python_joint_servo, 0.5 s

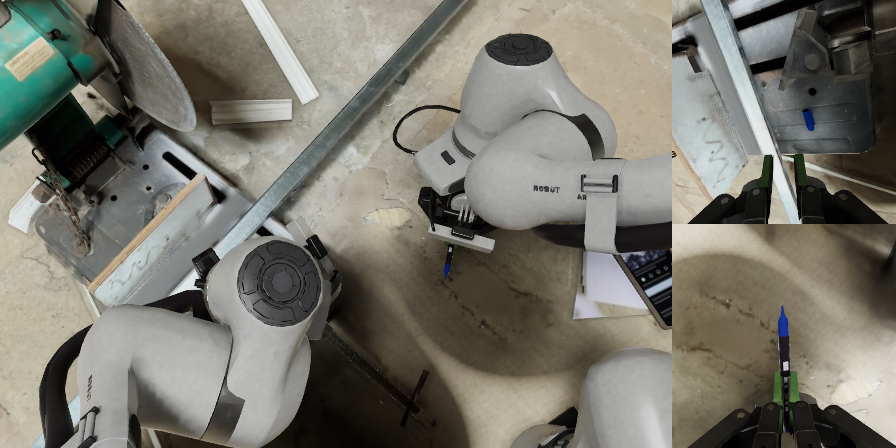R joints 66 -31 -82 -149 -27 125 -122, 358 -272 119, -21 19 -96, 73 68 -3, 7. L joints -18 -17 -7 -153 26 147 41, 426 64 204, 31 16 -94, -94 -7 -33, 22. Camera 184 43 1000, 30 -19 -93, -53 -85 0
right.servo_j([1.151, -0.536, -1.436, -2.599, -0.473, 2.184, -2.135])
right.gripper.move(0.007)
left.servo_j([-0.322, -0.294, -0.115, -2.675, 0.456, 2.567, 0.717])
left.gripper.move(0.022)

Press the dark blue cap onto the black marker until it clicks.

right.servo_j([0.908, -0.939, -1.098, -2.648, -0.473, 2.173, -2.364])
right.gripper.move(0.000)
left.servo_j([-0.338, -0.053, 0.025, -2.579, 0.069, 2.548, 0.887])
left.gripper.move(0.034)
